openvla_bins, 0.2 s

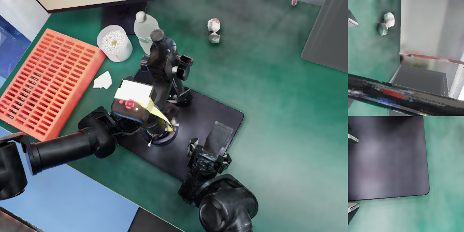R 108 97 833, 28 -23 93, 88 45 -15, 83. L 26 -104 876, 82 -55 15, 53 67 -52, 86. Camera 850, -19 -32 -93

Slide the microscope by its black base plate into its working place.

125 125 130 127 128 126 191 124 126 130 127 126 128 200
